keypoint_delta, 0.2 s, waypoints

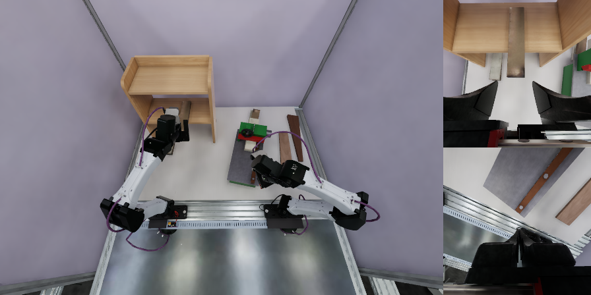R 170 771 284, -24 88 41, 90 3 44, 0. L -224 691 512, 1 52 85, 100 1 -1, 79. Camera 964, -1 85 52, 100 1 0

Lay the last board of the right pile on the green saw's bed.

R500500500 L500504525513492500505494508
